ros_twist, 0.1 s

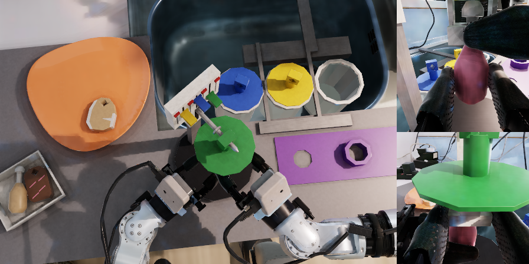R 282 -35 148, 90 44 0, 44 -90 0, 38. L 289 -23 110, 43 -90 9, -90 -43 -5, 30. Camera 163 45 803, 25 -7 -97, -28 -96 0

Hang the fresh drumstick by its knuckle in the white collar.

right_twist: {linear: {x: 0.000, y: 0.000, z: 0.000}, angular: {x: 0.00, y: 0.00, z: 0.00}}
right_gripper: {position: 0.020}
left_twist: {linear: {x: 0.000, y: -0.005, z: -0.003}, angular: {x: 0.00, y: 0.00, z: 0.00}}
left_gripper: {position: 0.019}
